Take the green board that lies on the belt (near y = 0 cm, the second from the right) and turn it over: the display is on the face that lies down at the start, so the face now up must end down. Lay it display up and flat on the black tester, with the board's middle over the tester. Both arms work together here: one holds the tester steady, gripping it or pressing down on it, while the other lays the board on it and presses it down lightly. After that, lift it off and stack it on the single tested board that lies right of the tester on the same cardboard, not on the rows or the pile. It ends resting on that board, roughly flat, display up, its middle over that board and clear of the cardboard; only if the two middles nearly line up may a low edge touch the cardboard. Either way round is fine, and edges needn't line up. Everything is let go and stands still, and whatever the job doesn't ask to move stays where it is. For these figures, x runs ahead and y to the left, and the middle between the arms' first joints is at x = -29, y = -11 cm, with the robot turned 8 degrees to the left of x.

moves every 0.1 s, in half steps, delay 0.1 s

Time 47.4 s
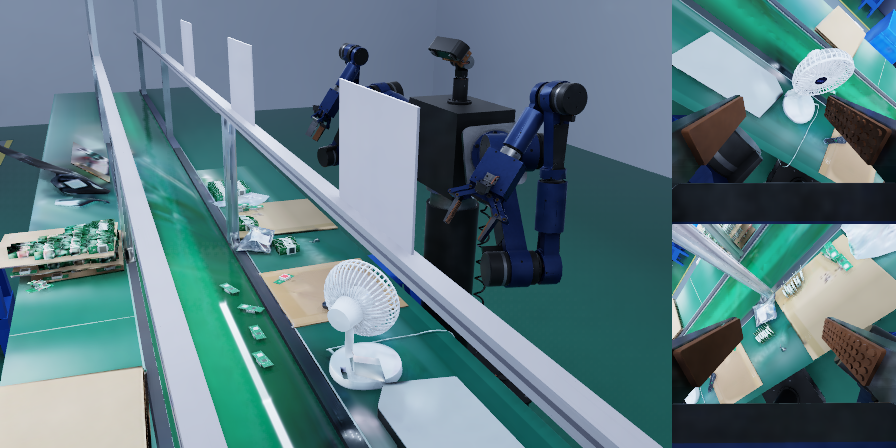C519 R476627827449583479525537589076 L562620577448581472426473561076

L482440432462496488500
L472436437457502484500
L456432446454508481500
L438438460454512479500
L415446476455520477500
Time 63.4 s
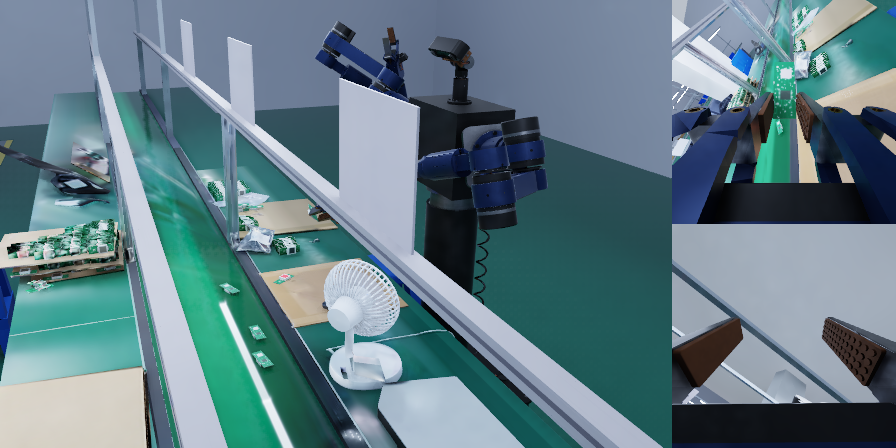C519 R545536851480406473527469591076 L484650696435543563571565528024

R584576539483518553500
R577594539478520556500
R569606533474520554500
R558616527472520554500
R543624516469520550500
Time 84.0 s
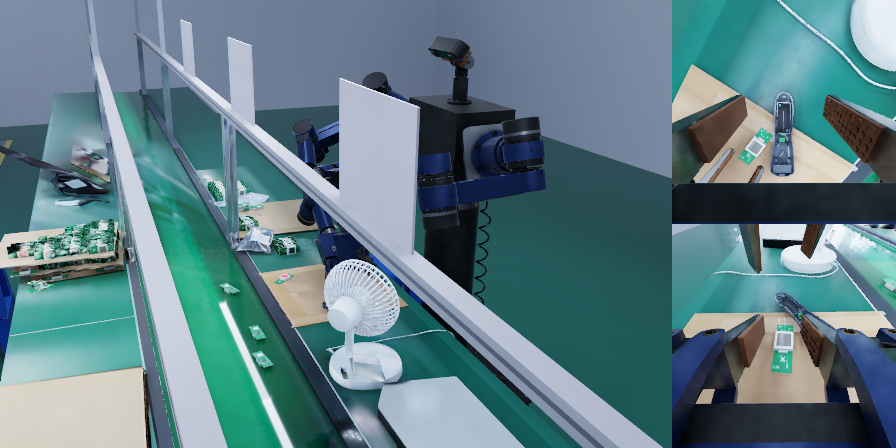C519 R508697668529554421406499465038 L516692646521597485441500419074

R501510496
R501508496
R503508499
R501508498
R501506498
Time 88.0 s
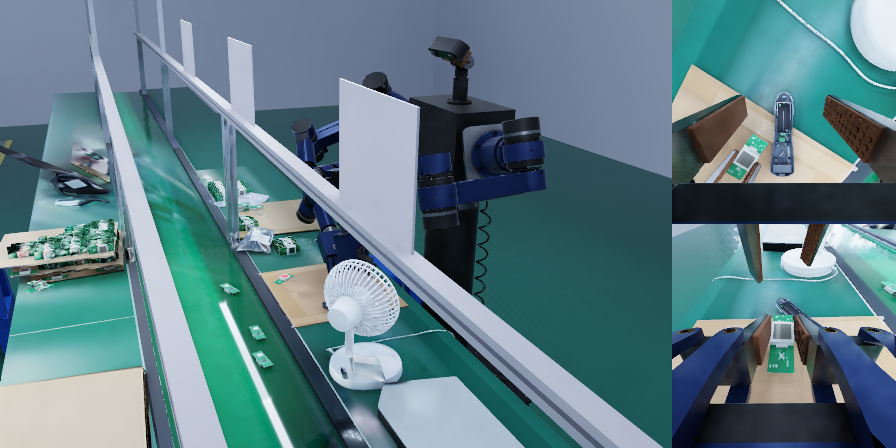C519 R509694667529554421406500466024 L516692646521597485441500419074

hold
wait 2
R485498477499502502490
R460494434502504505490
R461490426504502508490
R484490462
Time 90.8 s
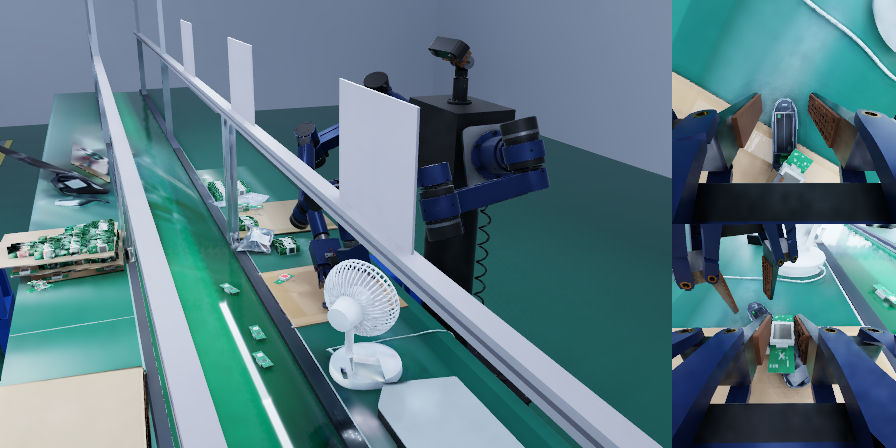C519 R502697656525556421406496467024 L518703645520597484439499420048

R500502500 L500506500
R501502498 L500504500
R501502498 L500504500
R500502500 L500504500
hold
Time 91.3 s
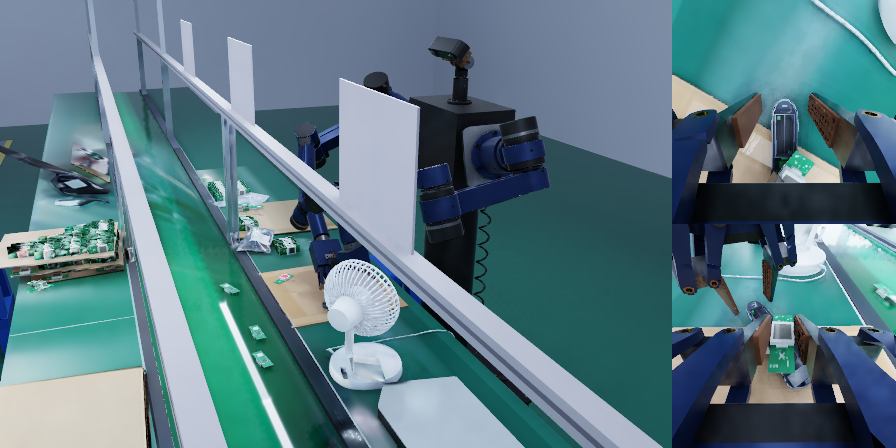C519 R502698656525556421406496467024 L518704645520597484439499420048

R500502500 L501502498500500500460
R500504500 L500500500500500500460
R500504500 L500500500500500500463
R500504500 L500500500500500500477
R500504500 L500500500500500500477
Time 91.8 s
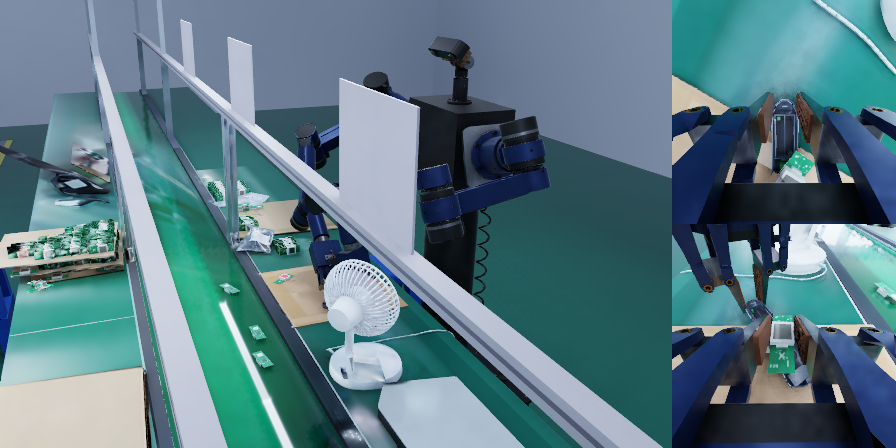C519 R502699656525556421406496467024 L518704645521597484439499420023

R500504500 L500500500500500500477
R502504501
R502504501
hold
R500504500
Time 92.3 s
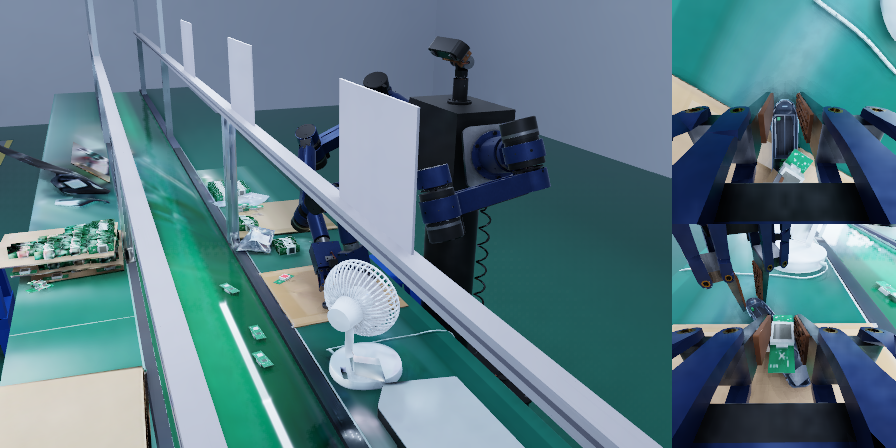C519 R502699656525556421406496467024 L518704645521597484439499420023

hold
hold
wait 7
R500502500
R500504500
R500504500
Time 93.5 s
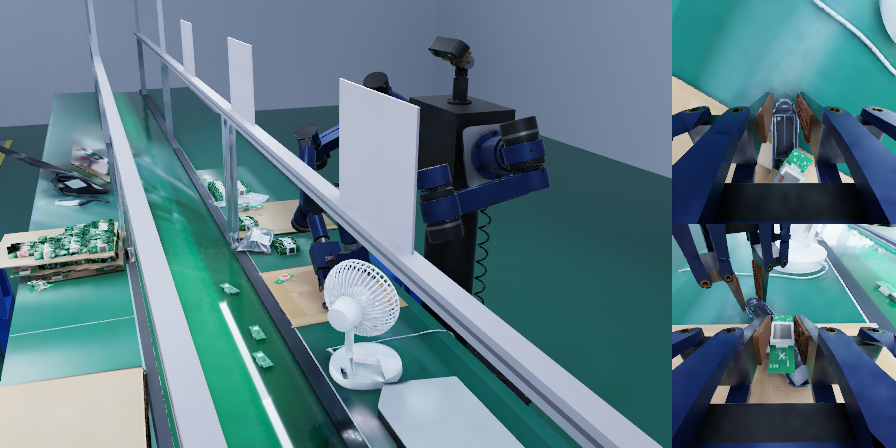C519 R502700656525556421406496467024 L518704645521596484440499420023

hold
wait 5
R500496500
R500488500
R499482502 L500500500500500500540
R499482502 L500500500500500500540
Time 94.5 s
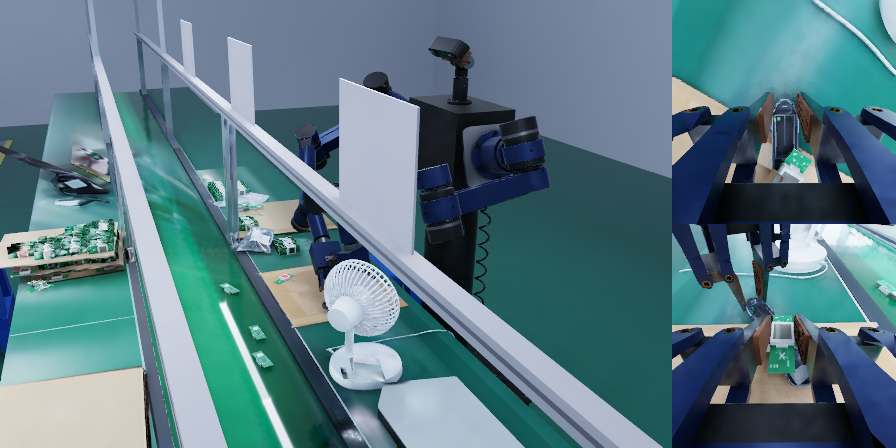C519 R502699656525556421406497467024 L518704645520597484439499420026

R498484499 L498488499500500500540
R498482499 L498478499500500500527
R500482500 L498474499500500500512
R500482500 L499474502500500500506
R498484499 L499474502
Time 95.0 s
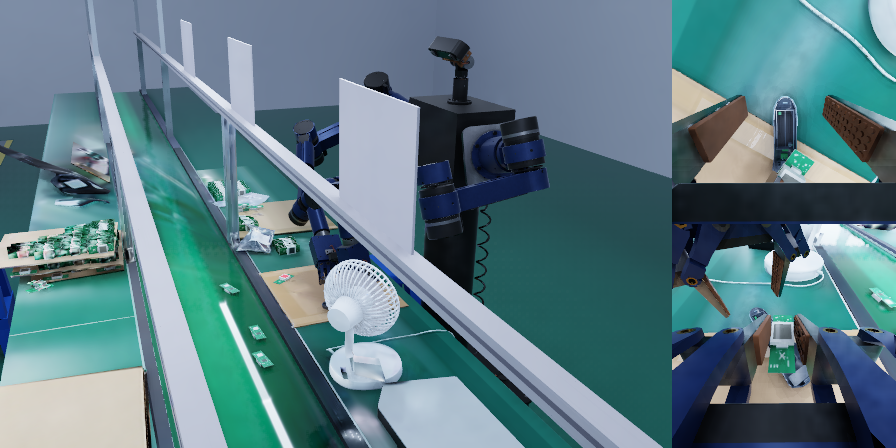C519 R502694656525556421406497467024 L518700645520597484439500421073

R498484499 L498474499
R500482500 L497474501
R500482500 L497474501
R500490500 L498484499
L498496499
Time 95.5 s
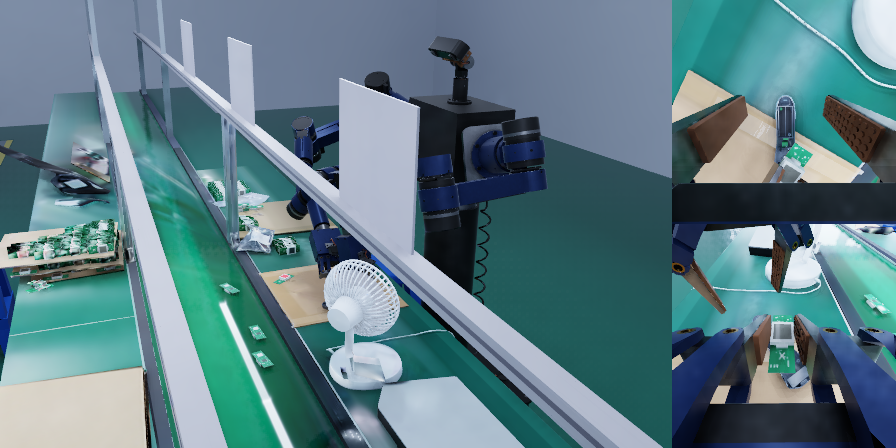C519 R502690656525556421406496467024 L517694646520597484439500421073

hold
hold
R496498499498504499490
R487492500494508498490
R476486502491514495490
R457482506489524494490
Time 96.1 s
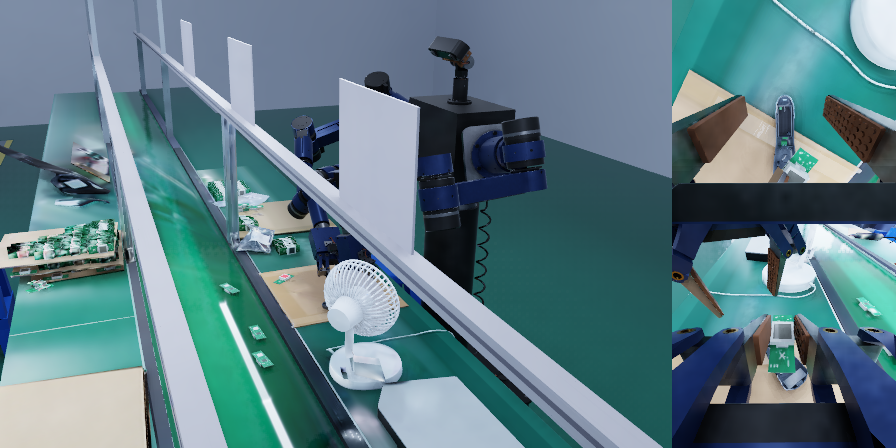C519 R501688656523554419405496470024 L517693646520597484439500421073

R443482516489530494490
R431486526489534494490
R417492540491540495490
R411502559495544496490
R408514577500546494490
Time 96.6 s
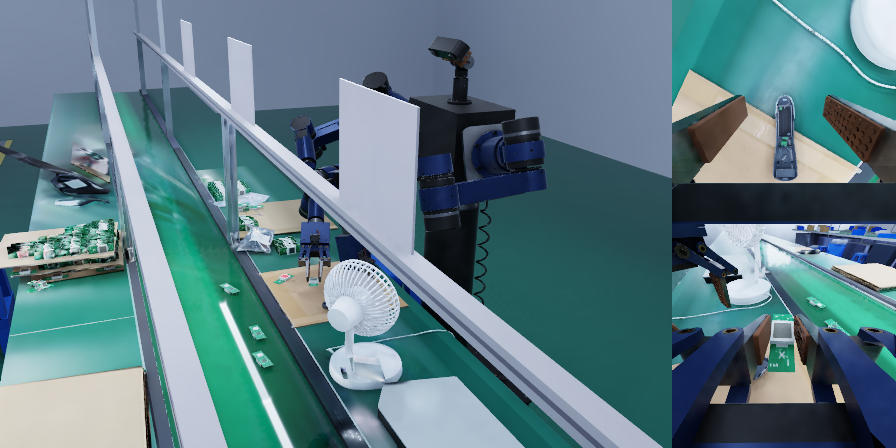C519 R481683662496543410400499504024 L517693646520597484439500421073

R410522591503544497490
R415528601507544498490
R428534606511538498490
R442534602514534497490
R456530593513528498490
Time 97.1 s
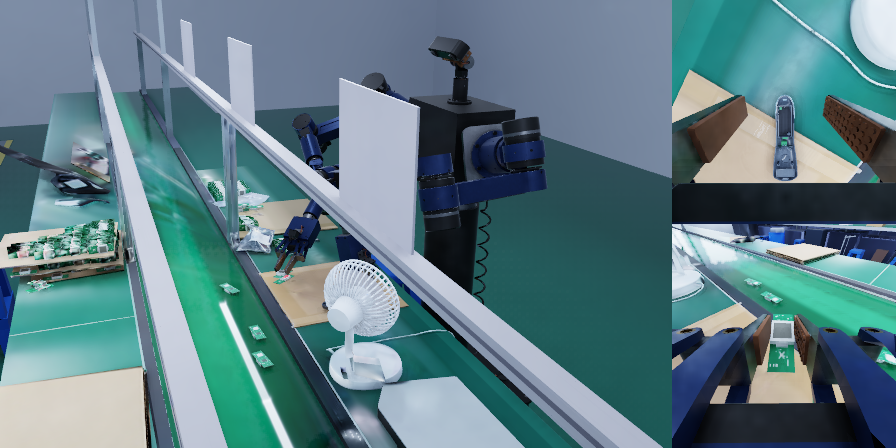C519 R459689688462549422410500544024 L517693646520597484439500421073

R472522571509520499490
R485514541505512498490
R495506515
hold
hold
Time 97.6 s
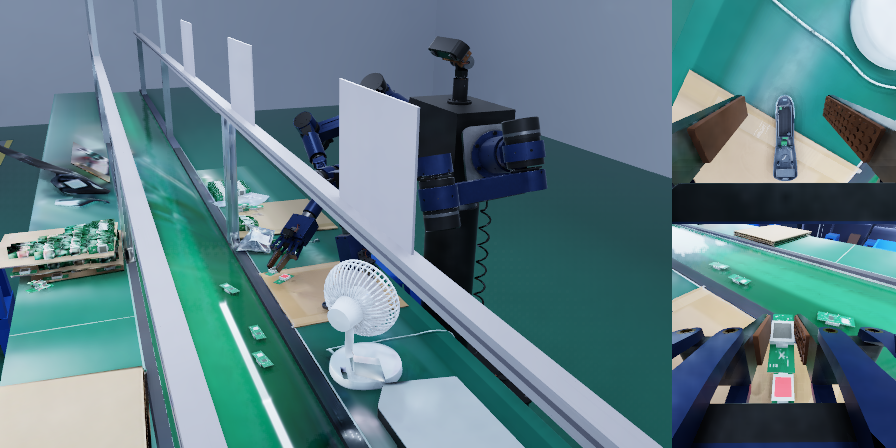C519 R453693701452554430417498555024 L517693646520597484439500421073

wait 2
R505502510
R510504519
R511506521
R512506519501500503490
R509504512
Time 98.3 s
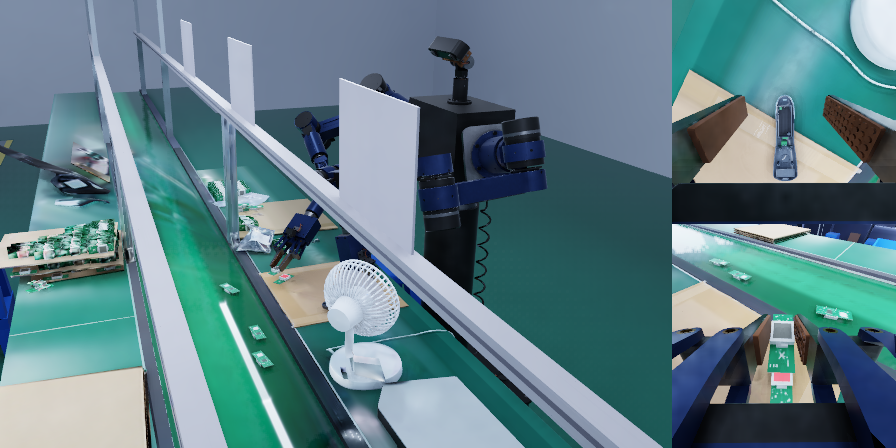C519 R455694704452554430417498555024 L517693646520597484439500421073

R507506511
R508506513
R508504513
R507506511
R507508511
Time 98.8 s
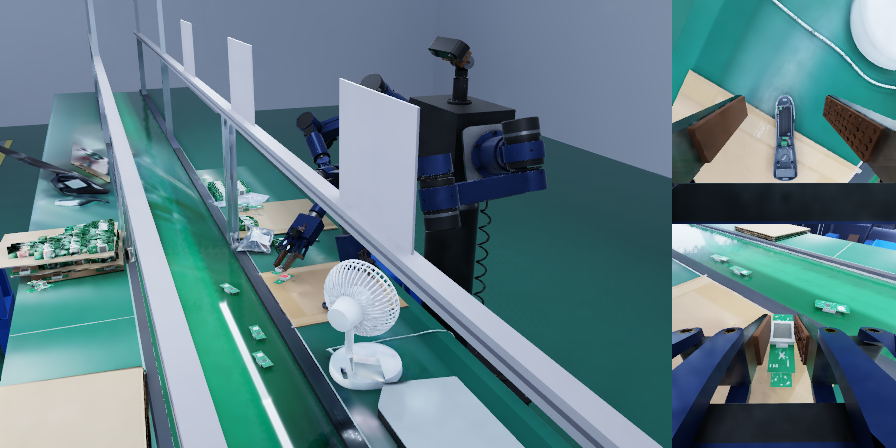C519 R458695708452554431417496555024 L517693646520597484439500421073

R507508509
R505506508
R502508505
R501510503
R501508503
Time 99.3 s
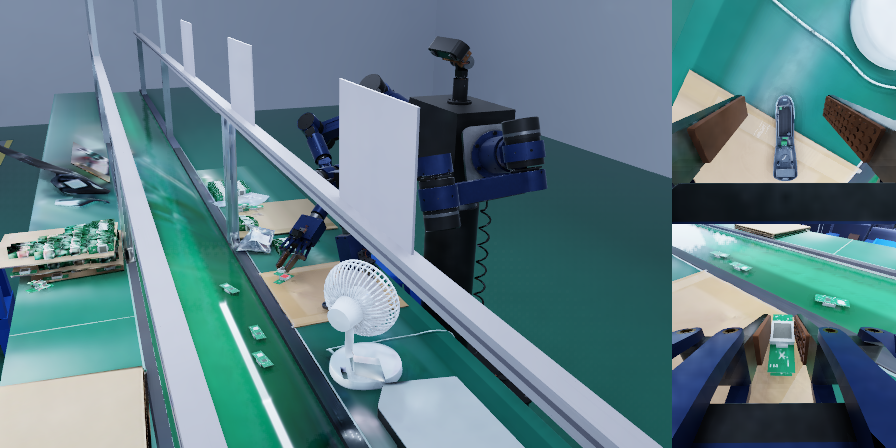C519 R459697710452554431417496555024 L517693646520597484439500421073

R501508503
R501508503502500501490
R502506501
R502504501
R500504500
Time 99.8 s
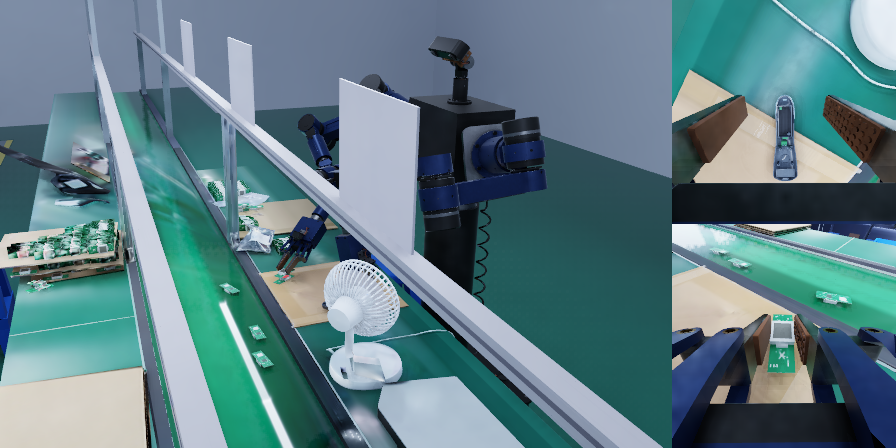C519 R459699710452554431417496555024 L517693646520597484439500421073

R500504500
R500504500
R500506500
R500506500
R500504500
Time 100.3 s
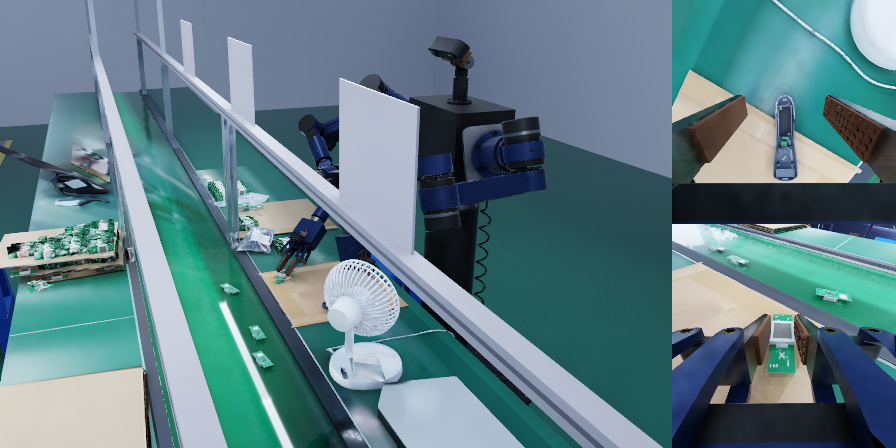C519 R459700710451554431417496555024 L517693646520597484439500421073

R500504500
R502504501
R502504501
R500506500
R500504500
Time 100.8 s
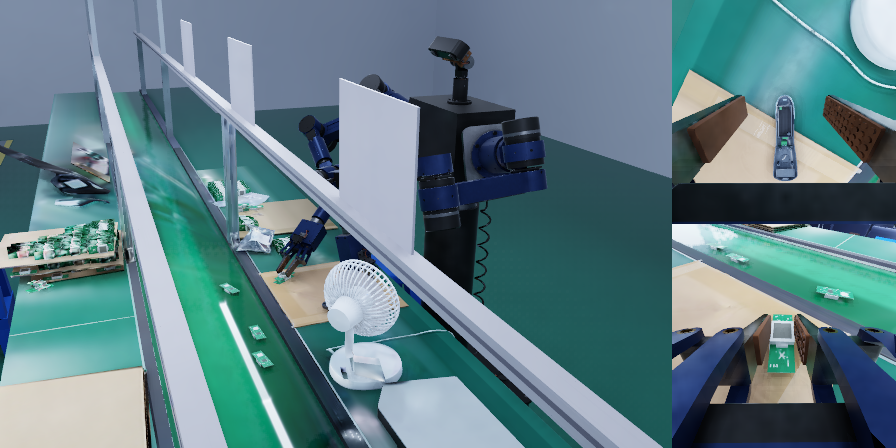C519 R459701710452554431417496555024 L517693646520597484439500421073

R500502500
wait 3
R500502500500500500527
R500502500500500500527
R500502500500502500523
R500500500500500500506
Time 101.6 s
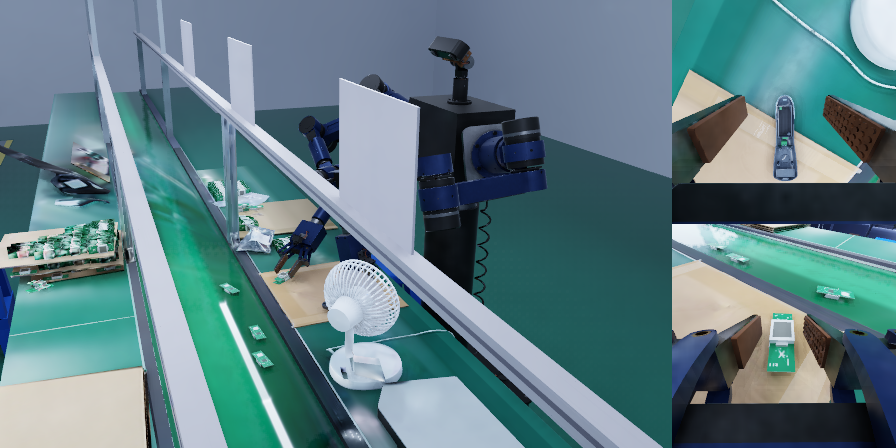C519 R459702710451554431417496555046 L517693646520597484439500421073

hold
hold
hold
R502494501500500500526
R503488503500500500526
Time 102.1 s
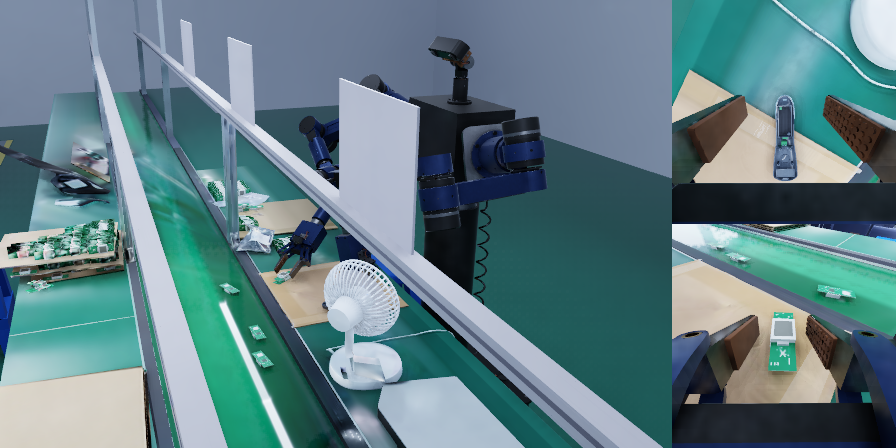C519 R459702710452554431417496555053 L517693646520597484439500421073

R504482506500500500518
R504476506
R504474506
R504474508
R504474508
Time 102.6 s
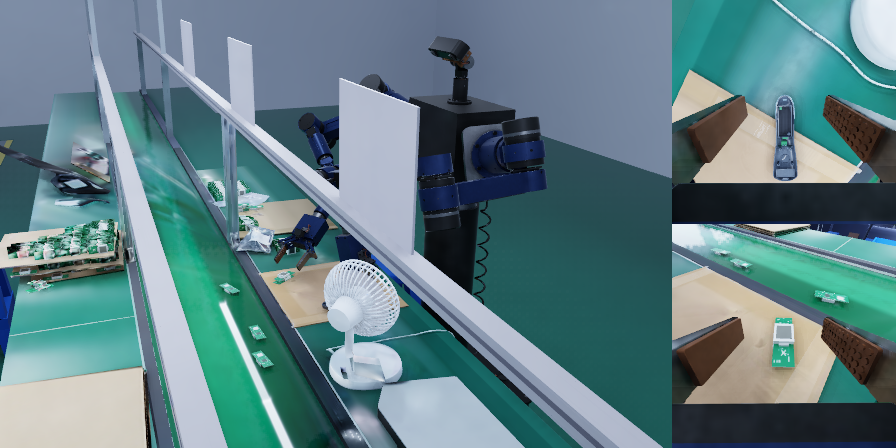C519 R461697712452554431417496555075 L517693646520597484439500421073

R504474508
R506474506
R504474506
R501484504
R499496502
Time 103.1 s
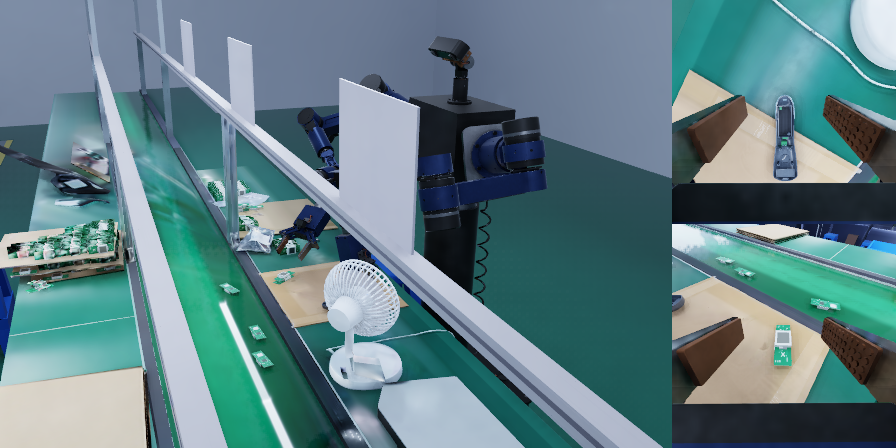C519 R462690714452554431417496555075 L517693646520597484439500421073

hold
hold
hold
hold
hold
